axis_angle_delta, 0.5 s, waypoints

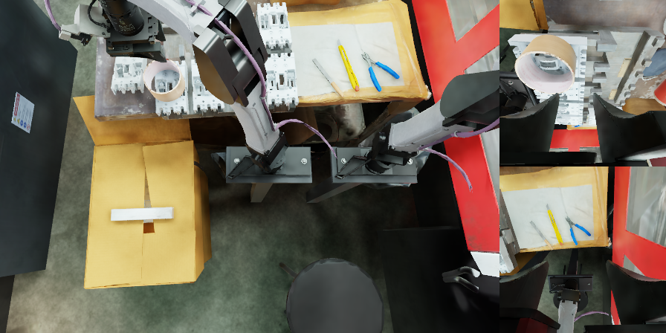R 274 -187 306, 46 0 -89, 0 -100 0, 87. L 213 398 186, 2 3 -100, 99 10 3, 49. Camera -187 218 795, 22 -3 -98, -1 -100 3

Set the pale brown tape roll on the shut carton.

right position: 0.0 0.0 0.0; rotation: 0.36 -0.52 -0.77 0.1
left position: -0.4 -0.1 -5.7; rotation: 0.66 -0.75 0.00 1.5; gripper: 4.9
